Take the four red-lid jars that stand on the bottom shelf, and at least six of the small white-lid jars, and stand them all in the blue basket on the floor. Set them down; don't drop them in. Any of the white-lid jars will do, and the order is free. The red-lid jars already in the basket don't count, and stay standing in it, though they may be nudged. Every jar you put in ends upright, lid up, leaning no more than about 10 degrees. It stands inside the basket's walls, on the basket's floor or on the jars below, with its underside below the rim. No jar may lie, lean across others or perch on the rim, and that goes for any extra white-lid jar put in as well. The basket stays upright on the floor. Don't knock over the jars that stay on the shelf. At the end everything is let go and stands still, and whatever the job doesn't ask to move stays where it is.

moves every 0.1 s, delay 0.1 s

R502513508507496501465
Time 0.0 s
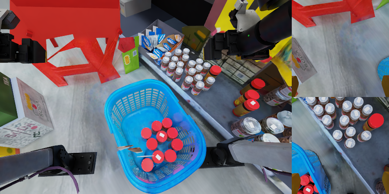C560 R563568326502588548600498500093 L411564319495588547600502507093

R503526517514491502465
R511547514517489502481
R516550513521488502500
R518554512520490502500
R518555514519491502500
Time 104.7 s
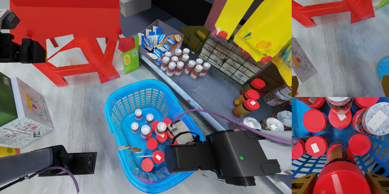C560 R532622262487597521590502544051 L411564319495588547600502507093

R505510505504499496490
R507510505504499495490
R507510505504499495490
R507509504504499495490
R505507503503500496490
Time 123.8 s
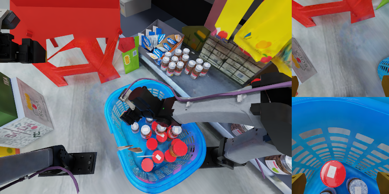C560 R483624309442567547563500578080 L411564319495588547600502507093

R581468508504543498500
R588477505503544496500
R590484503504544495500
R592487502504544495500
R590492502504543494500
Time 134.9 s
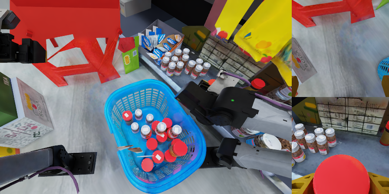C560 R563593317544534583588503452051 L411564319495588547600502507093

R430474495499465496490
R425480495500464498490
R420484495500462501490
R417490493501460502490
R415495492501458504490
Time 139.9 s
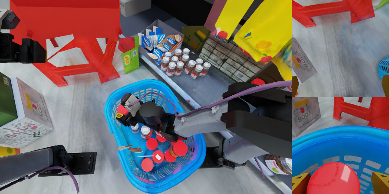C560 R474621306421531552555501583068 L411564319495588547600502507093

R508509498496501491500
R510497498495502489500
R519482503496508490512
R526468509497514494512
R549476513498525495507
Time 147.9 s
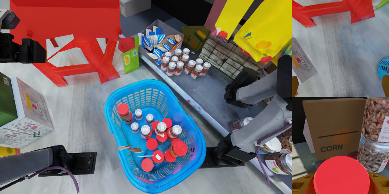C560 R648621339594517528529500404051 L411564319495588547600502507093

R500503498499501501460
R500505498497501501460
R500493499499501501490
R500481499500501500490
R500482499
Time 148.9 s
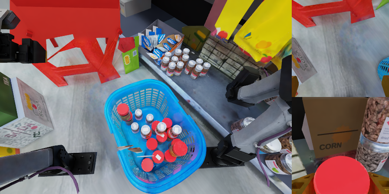C560 R648620339594520528529495404051 L411564319495588547600502507093

R501484501505501498490
R501486501505501498490
R501490500504501499490
R501495500
R501497500
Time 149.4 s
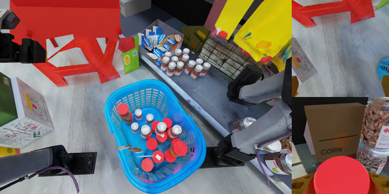C560 R648617339594518528529498404051 L411564319495588547600502507093

R501498500
R501498500
R501498500
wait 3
R488497493501501498490
R475495486502502497490
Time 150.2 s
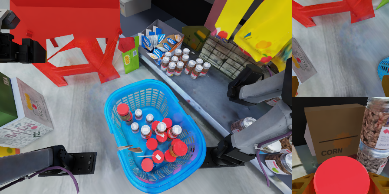C560 R648616339594518528528499404051 L411564319495588547600502507093

R461496474501499497490
R450501466499496498490
R449506459496496500490
R451508456493497501490
R447506467493496502490
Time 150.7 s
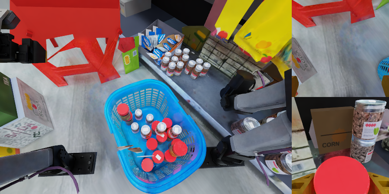C560 R631612328593514533533501406051 L411564319495588547600502507093

R442506476491494502490
R441511488491492501490
R444516491491492499490
R454518496492493498490
R461514499495494498490
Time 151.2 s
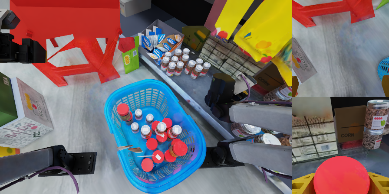C560 R605609328586516549548507413051 L411564319495588547600502507093

R476518499496497498490
R485525499495499497490
R495531494491501495490
R499530492490501494490
R501521492492501495490
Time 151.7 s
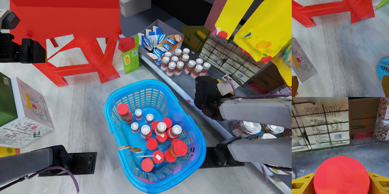C560 R598615330583517552552507415051 L411564319495588547600502507093

R501515491493501495490
R502512490493501495490
R502512490493501495490
R502512490493501495490
R502512490493501495490
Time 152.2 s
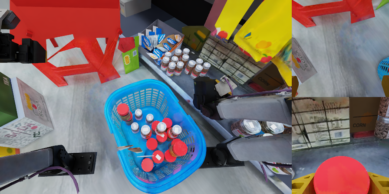C560 R598616330584517552552507415051 L411564319495588547600502507093

R502511490493500495490
R502509491494500496490
R502505495497500497490
hold
hold
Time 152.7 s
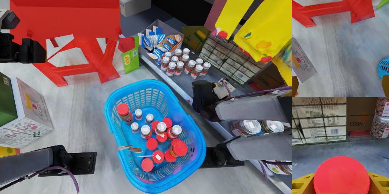C560 R599619328584517551552501414051 L411564319495588547600502507093

hold
hold
hold
hold
R500502500
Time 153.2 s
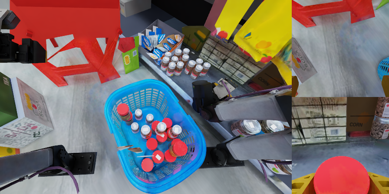C560 R599619328584516551552500415051 L411564319495588547600502507093

R499504500
R500504500500500501528
R500503499500500501528
R500504498499500501524
R500508497496499501500
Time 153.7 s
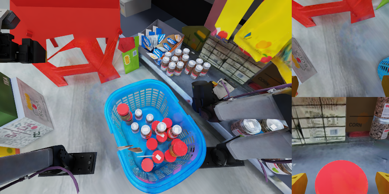C560 R599619328585515550551500414078 L411564319495588547600502507093

R500512495493499504500
R500514493489499507500
R499513494486498511500
R497509497487498516500
R497510497486498520500
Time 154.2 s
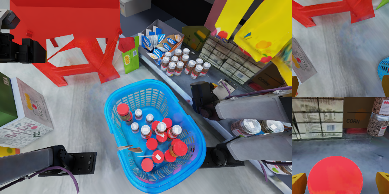C560 R598620327584522549551497414078 L411564319495588547600502507093

R496512495484498522500
R497513493482499523500
R496512493482499523500
R496512493483499523500
R495512492483499524500
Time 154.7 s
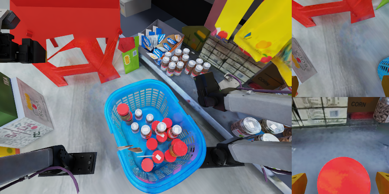C560 R598621328576546546553497415078 L411564319495588547600502507093

R495511492485499523500
R494509493486500523500
R496505494489500519500
R498501496492501516500
R497501496494501512500
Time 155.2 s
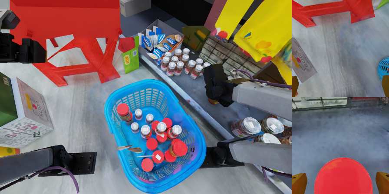C560 R598622328567564539552497415078 L411564319495588547600502507093

R496500495496500509500
R495500495496499508500
R496500495497500507500
R496499496497500506500
R497499496497500506500
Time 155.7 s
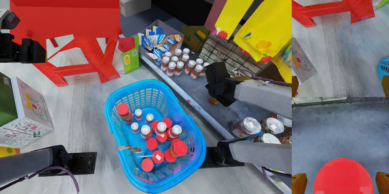C560 R598623327564567537552498415078 L411564319495588547600502507093

R497499496498500505500
R498500496498500504500
R499501497
hold
hold
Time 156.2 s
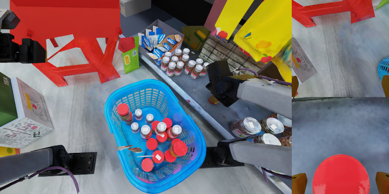C560 R597623326561571536553498415078 L411564319495588547600502507093

hold
hold
hold
R500499501501501499460
R500499501501501499460
R500499501501500499460
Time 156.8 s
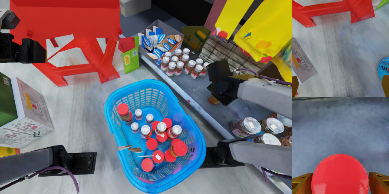C560 R597623326561571536552498415051 L411564319495588547600502507093

R500499501500500499460
R501500499499500499460
R501501497498500499460
R501490499499500499490
R500480501500500499490
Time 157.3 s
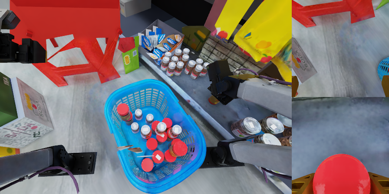C560 R597623326561571535552497415051 L411564319495588547600502507093

R500480502
R500484503503500499490
R501491501
R501493500
R501493501
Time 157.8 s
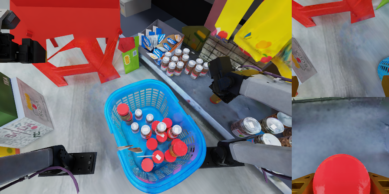C560 R597619326561572534552496415051 L411564319495588547600502507093

R501493501
R502494502
R502495502
R501496502
R501497502
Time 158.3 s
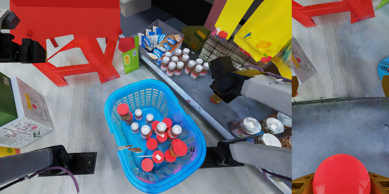C560 R597618326561571535552498415051 L411564319495588547600502507093

R501498501
R502498501
R501498501
R501498501
R500499502
hold
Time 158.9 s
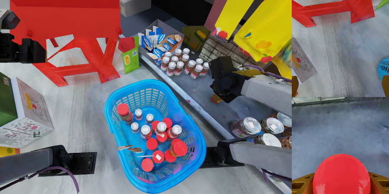C560 R597618326562571535552498414051 L411564319495588547600502507093

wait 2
R486498496499500500490
R473496490497501499490
R453484487495494499490
R444478484493488498490
R442470481491485496490
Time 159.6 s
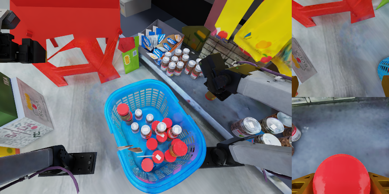C560 R582610327556570544560502420051 L411564319495588547600502507093

R445466479491484495490
R446464480491483494490
R448464481492482493490
R445470484493481492490
R442476488494479492490
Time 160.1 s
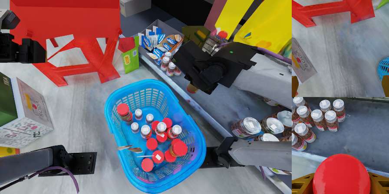C560 R552590325538570560581506441051 L411564319495588547600502507093

R434488490495477493490
R428497492496475493490
R426511494497474494490
R426522497499473496490
R436541502500476499490
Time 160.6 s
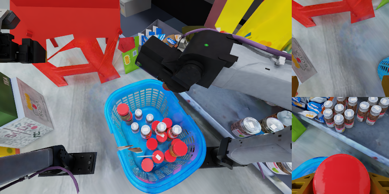C560 R523585323518569571595505470051 L411564319495588547600502507093

R442556505501478501490
R461580500499482499490
R473594495498485498490
R482591494497488498490
R485580496497490499490
